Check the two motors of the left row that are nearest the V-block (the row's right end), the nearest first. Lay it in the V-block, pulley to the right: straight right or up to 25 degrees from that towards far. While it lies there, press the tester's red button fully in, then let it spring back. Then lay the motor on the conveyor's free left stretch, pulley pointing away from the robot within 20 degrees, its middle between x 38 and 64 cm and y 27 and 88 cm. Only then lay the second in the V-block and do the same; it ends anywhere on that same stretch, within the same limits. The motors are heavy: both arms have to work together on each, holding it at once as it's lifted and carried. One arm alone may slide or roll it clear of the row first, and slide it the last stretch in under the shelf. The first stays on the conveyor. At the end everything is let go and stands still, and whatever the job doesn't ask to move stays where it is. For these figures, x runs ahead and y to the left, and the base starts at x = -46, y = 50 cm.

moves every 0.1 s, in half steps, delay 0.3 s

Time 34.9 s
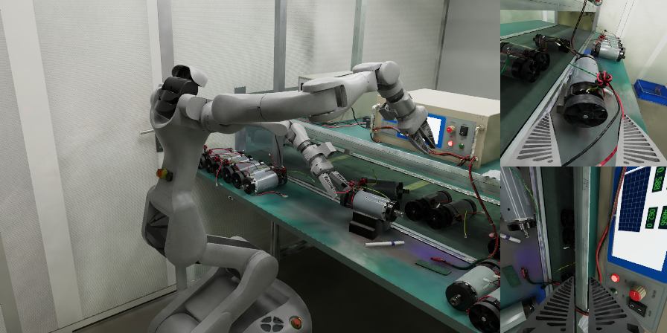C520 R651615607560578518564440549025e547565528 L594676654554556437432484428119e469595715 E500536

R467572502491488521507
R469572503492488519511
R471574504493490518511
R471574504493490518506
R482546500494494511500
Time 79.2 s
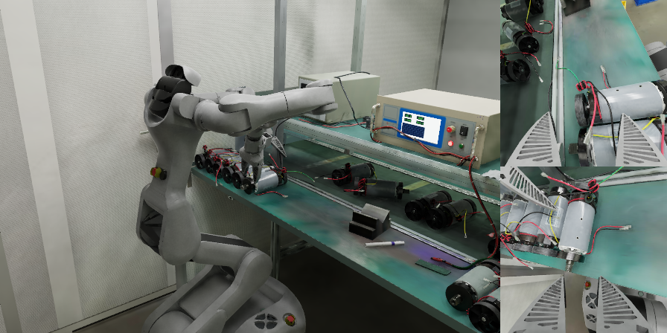C520 R499676700494589546570537438058e558578598 L528676750537587468413520454119e422588738 E500536

R488506514500510506500 L507488504e511476499
R488506514500510506500 L503494503e513474498
R491504511502508504500 L511478512
R492504509500506503500e496526505 L509484508
R492504509500504503500e496526505 L502494504
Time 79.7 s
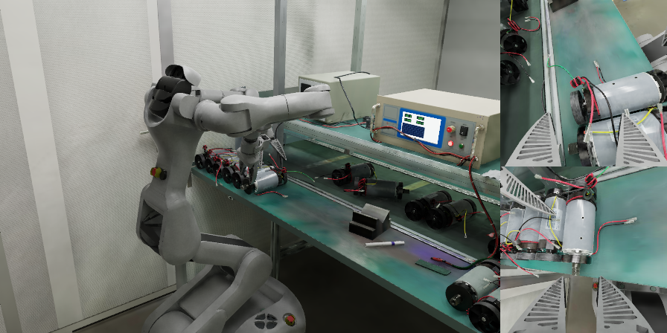C520 R496678704494588547561541432058e557583602 L527678751532588467410519462119e430582737 E500536

R494506508500506503500 Le513482498
R495504509502506501500 L503496500e514476496
R495502509502504501500 L510482506
R498500506 L503494503
hold
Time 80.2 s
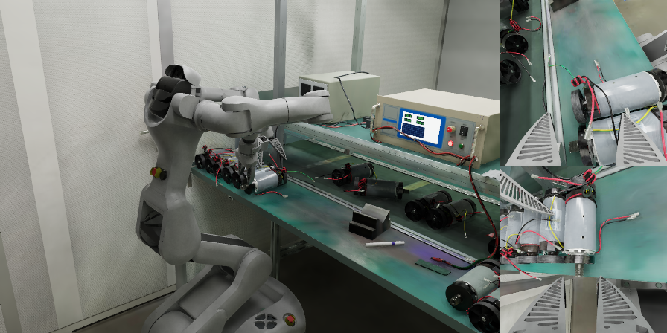C520 R494679706494588548556543429058e556587604 L528677752533588467410520461119e431579737 E500536

L496504499
hold
hold
hold
hold
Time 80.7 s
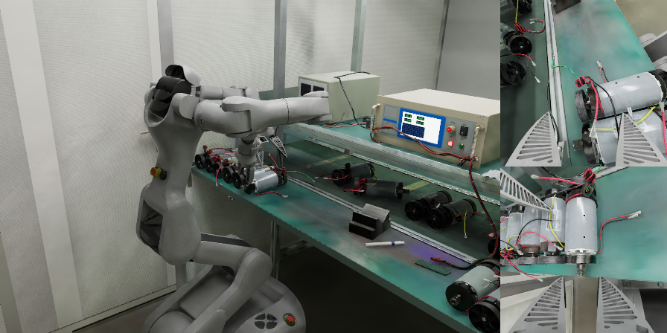C520 R494679707494587548555543428058e556588605 L529675753534588468410521461119e432577737 E500536

hold
R498526514500502500500
R495552530
R493544518
R491540516499502502491e488538511
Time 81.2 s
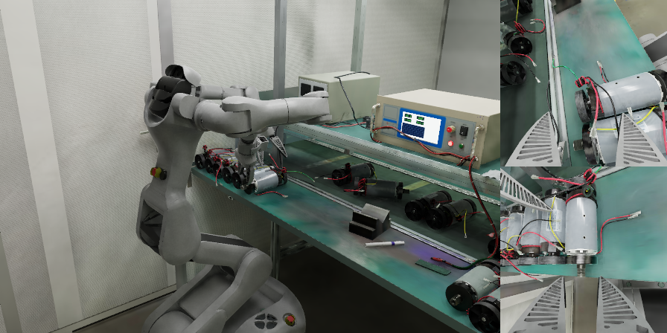C520 R494679708495587549555543428058e555589606 L529675753534588467410521461119e432577737 E500536

R493550523500502500491e484546513
R492550519499500502490
R493540512
R496522505500498500475
R497510497500498500478
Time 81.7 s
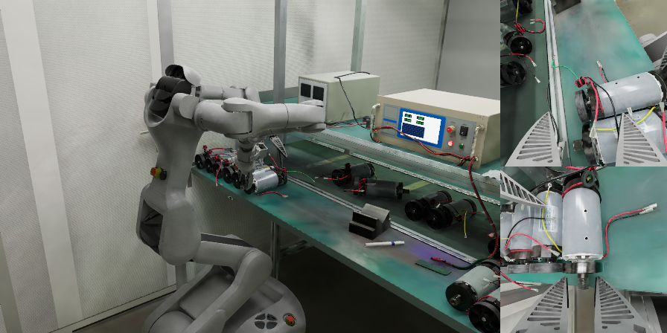C520 R493690715495587549553544427047e552596610 L529675753534588467410521461119e432577737 E500536

R498506496498500499492
R497504497
R497502497
R498502496
R498502496500498500488
